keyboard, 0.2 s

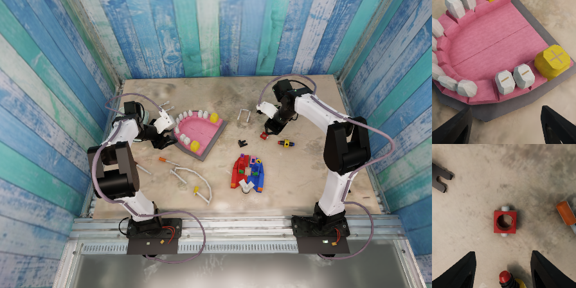R 213 843 562, -21 97 14, 59 1 81, 45. L -198 824 520, 61 72 32, 48 -1 -88, 58. Camera 924, -2 86 50, 100 2 0

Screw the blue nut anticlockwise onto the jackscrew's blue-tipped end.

L> a20 f4 w8 q3 x1
